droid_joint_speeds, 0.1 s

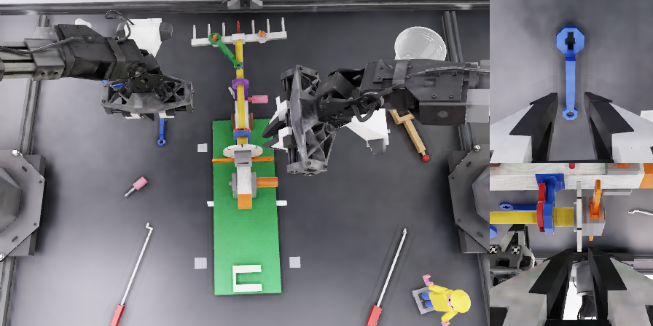R joints -14 -3 28 15 31 154, 71 -36 171, -1 58 -82, -100 -3 -1, 12. L joints 28 10 29 0 50 -61, 159 162 48, -1 0 -100, 1 -100 0, 20. Camera -156 -7 800, 29 1 -96, -1 -100 -1

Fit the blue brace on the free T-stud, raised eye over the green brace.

[0.00, 0.00, 0.00, 0.00, 0.00, 0.00, 0.79, 0.00, 0.18, 0.07, 0.00, -0.24, 0.00, 0.65]
